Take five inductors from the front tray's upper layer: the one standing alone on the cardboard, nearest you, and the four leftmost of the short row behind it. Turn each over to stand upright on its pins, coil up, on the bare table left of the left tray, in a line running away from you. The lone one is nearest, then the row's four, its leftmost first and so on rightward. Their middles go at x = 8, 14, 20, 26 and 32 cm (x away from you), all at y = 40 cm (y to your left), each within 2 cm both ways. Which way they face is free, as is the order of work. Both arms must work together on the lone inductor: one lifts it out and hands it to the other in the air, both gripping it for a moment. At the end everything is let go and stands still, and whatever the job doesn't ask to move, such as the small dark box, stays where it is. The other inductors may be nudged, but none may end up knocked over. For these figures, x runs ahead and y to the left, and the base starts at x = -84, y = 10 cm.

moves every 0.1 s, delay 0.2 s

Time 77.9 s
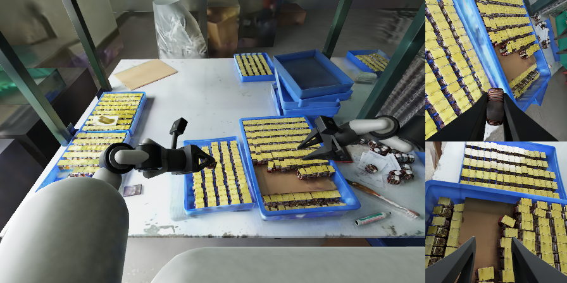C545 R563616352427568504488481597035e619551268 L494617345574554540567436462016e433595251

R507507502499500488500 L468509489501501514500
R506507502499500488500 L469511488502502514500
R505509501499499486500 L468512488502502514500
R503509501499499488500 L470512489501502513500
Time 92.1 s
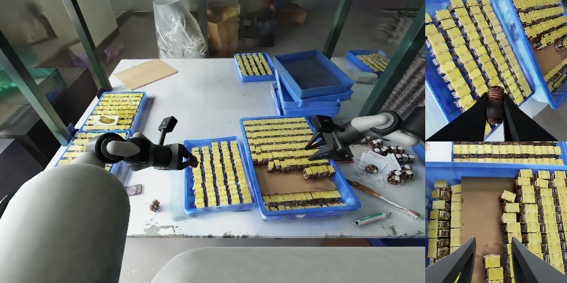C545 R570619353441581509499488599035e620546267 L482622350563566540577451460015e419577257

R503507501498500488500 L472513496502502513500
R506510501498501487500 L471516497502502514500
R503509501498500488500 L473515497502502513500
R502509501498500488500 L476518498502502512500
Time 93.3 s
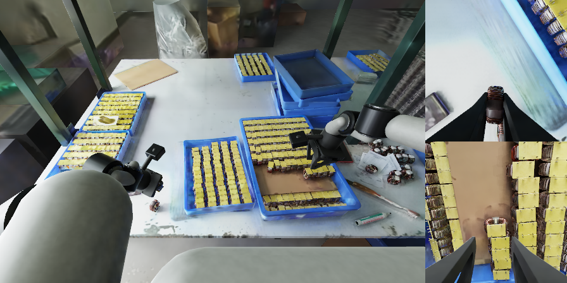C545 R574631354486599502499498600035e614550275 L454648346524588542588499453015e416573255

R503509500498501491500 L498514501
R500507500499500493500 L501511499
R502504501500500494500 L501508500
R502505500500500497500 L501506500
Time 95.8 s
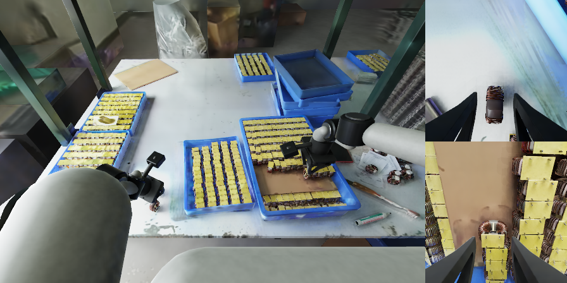C545 R576639355500600500492500600035e610554279 L452656348523587544588500453037e418577255

R499505501 L500495500
R498503501 L501491501
R499501501500500500495 L501483502
R500500501500500500495 L501477503
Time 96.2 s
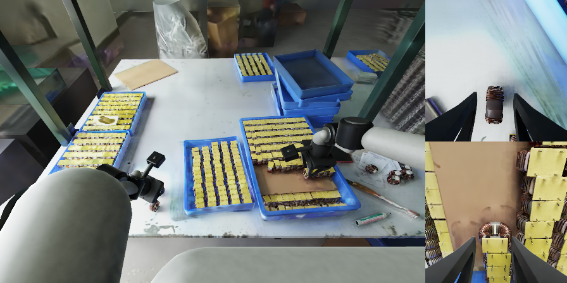C545 R577642355500600500493500600035e610555279 L453655347524587543588500453037e418576255

R500499501500500500490 L502469505500498494500
R500498501500500500490 L506465504499498486500
R499495501500500500490 L511464502498498483500
R499492500500500500490 L516467499498498483500
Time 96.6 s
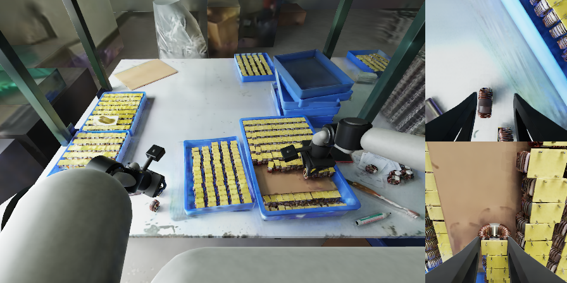C545 R577642355500600500493500600024e610556279 L455644349531585543588490454037e416573255

R498484500501499508495 L523472496497499482500
R496477500502499517495 L524473496497499482500
R500473503503500520495 L527475496497499482500
R502476500502500519505 L529476496497499482500
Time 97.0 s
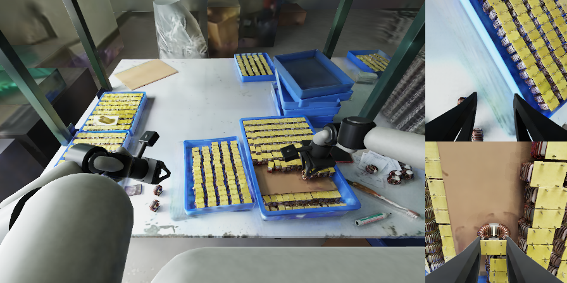C545 R574639354488599500491499600024e612554277 L464632349551575541584466457037e414571253

R495477498502499520500 L531480495497499482500
R493479496502499520500 L533481496498498482500
R493479498502499519500 L534483496498498482500
R493478499502499519500 L534484497498498482500
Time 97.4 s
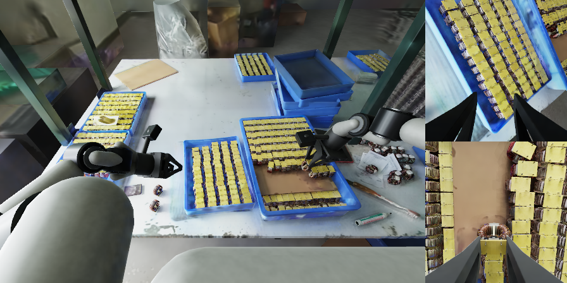C545 R573629355461592504491492599024e617550272 L476624347568562539574445461037e416575252

R492480499502500520500 L535485498498498481500
R492481498502500520500 L537487497498498481500
R489482498502500520500 L537490496497498481500
R487483498502500520500 L536490497497498481500
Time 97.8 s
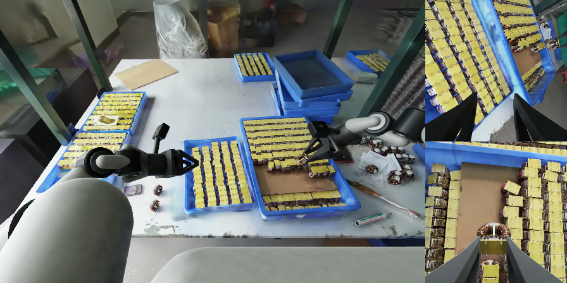C545 R568621354437578505491486599024e618550269 L489619346580545540558427464037e420582251

R485485498502500520500 L537490498498498481500
R484486497502499520500 L536492499498498481500
R480487497502499520500 L535493500497498481500
R479488497502499521500 L535494501497497481500
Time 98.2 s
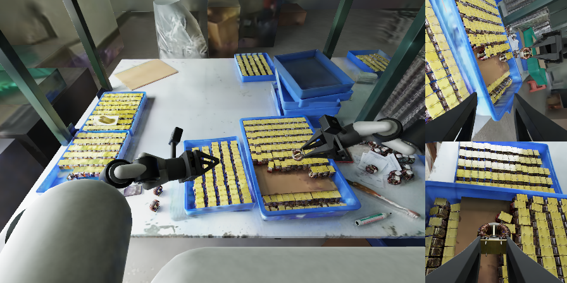C545 R563616353418557508496481598024e618555267 L505615344589524540538413468037e428590250

R479489497502499521500 L535494503498497481500e531523497
R480491497502499521500 L536495502498498481500
R487494498501499513500 L521497503498498489500
R488495499501499511500 L518496504499498490500
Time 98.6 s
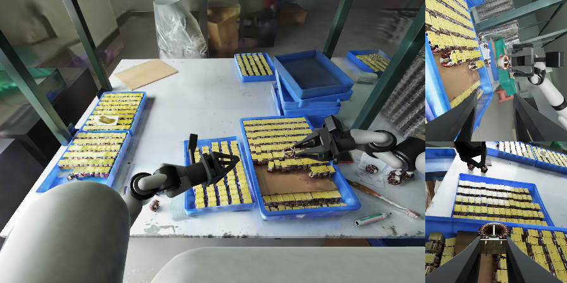C545 R555612351406532508500477597024e616563267 L519614344591502541514405472037e437598249

R488493500502499512500 L518497506499498489500
R487492501502500513500 L522497504498499488500
R491494500501500509500 L513497503499499494500
R494497499500500507500 L508498505
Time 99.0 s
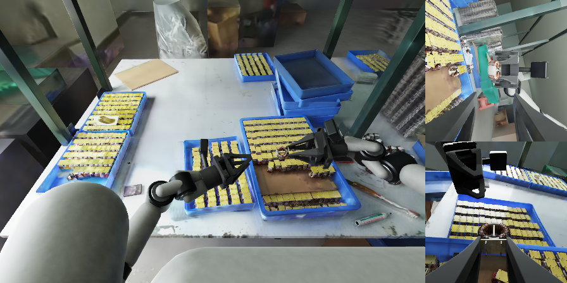C545 R550611351402518507502475597024e613570267 L527613344590489543500403475037e445602249

R496494501501500507500 L509499505
R494493501502500507500 L511500504
R495495501501500506500 L508499505
R496496501501500505500 L506500505
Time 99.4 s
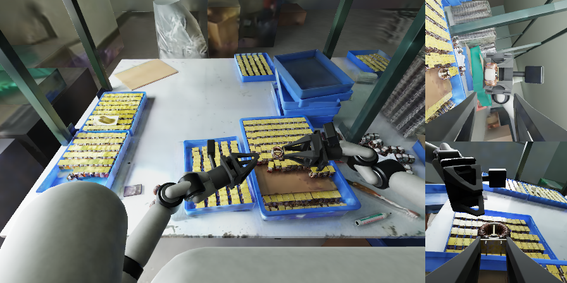C545 R547611350401509507504475597024e610574267 L531612345589487543497403475037e448604250

R497495501501500505500 L506501504
R497494501501500505500 L507501504
R497495501501500505500 L507501504
R499495502501500503500 L504501504
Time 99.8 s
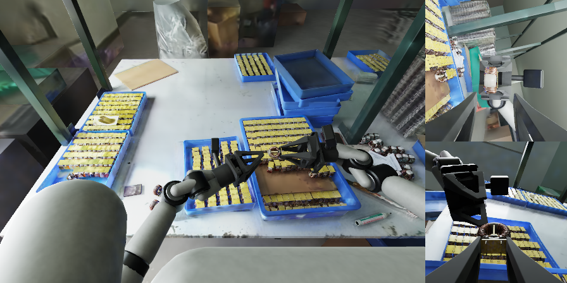C545 R545611350400503506505475597024e608577267 L534612346589487543498403475037e450604251

R500496502 L500502503
R502495502 L499502502
R502495502 L499502502
R502495502 L499502502
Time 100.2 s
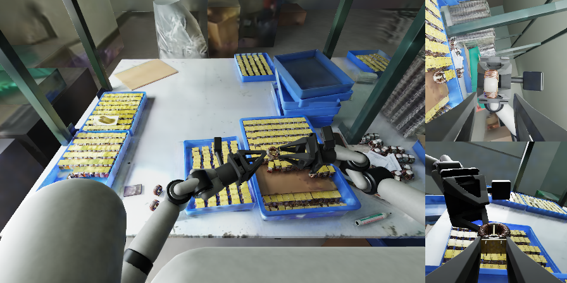C545 R545611349400501506506475597024e607579267 L535611347589486543497403475037e451605252

R502495502 L499502502
R501496501
R500498500
R500498500
R500498500
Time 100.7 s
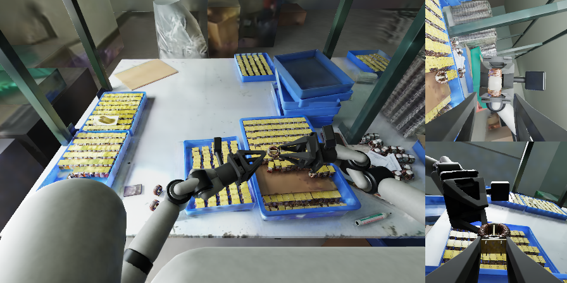C545 R545611350400501506506474596024e607579267 L535612347589488544499403475037e451605253

hold
L507498504
L513497508
L518495509
L516494509
L512496506
L509497503
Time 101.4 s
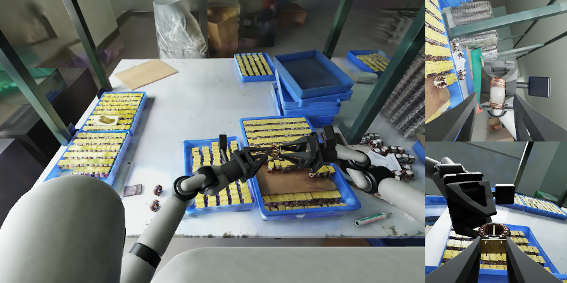C545 R545611350400501506506474596024e607579267 L540612351589488544499403475037e454605256

L505498501500501499495
L503499499500501500495
L502498499500501500490
L502498498500501499490
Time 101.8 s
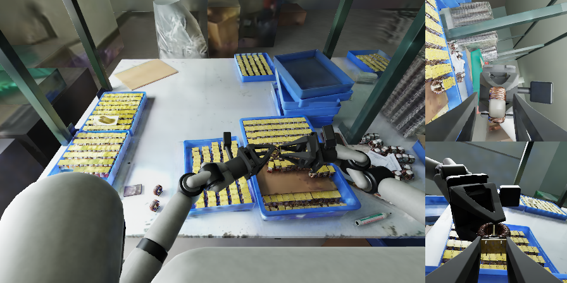C545 R545611350400501506506474596024e607579267 L542611352589488544499403475032e456605258

L502498498500501499490
L502499497500501499490
R500499501500500501514 L501498498500500500490
R500499500500500501512 L501499498500500500492
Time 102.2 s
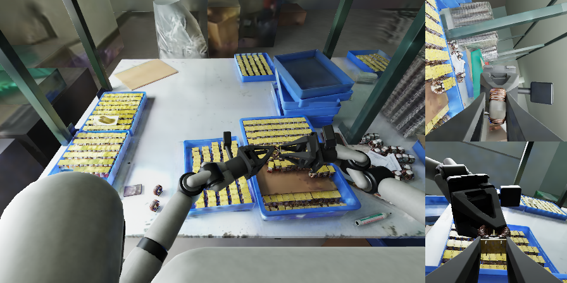C545 R545611350400501507506475597024e607579267 L542611352589488544499403475017e456605258

R500499500500500500509 L500499499500500500492
R502501499 L500499500500500500495
R506502499498501492500 L494499500501501508495
R512502500497502485500 L488500500503502516505
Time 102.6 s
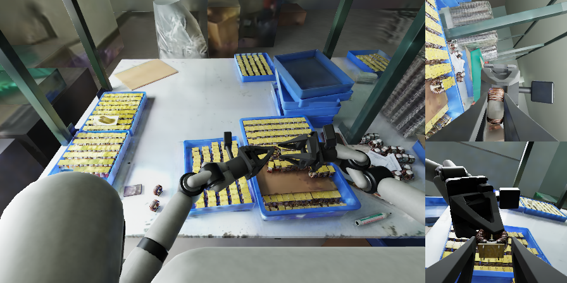C545 R545610350400500506506474596035e609577267 L542611352589488544499403475015e455605258

R518504499496502481500 L476499502504502520500
R519502500496502480500 L467498504504502521500
R518503500496502482500 L460500506503501519500
R516503500497502484500 L460500505503501516500
